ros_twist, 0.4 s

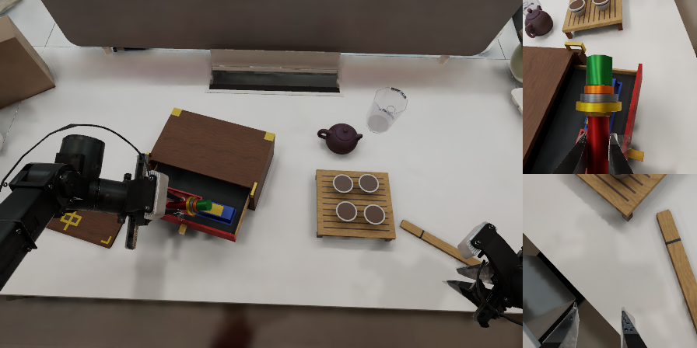R 266 -360 122, 25 44 -86, 67 -72 -18, 34. L 374 171 141, 13 -78 -61, -98 0 -22, 16. Camera 154 -3 750, 44 2 -90, 5 -100 0

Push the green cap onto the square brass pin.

right_twist: {linear: {x: -0.002, y: -0.112, z: -0.032}, angular: {x: -0.07, y: -0.08, z: 0.14}}
right_gripper: {position: 0.034}
left_twist: {linear: {x: 0.041, y: 0.041, z: 0.001}, angular: {x: 0.24, y: -0.05, z: -0.07}}
left_gripper: {position: 0.000}
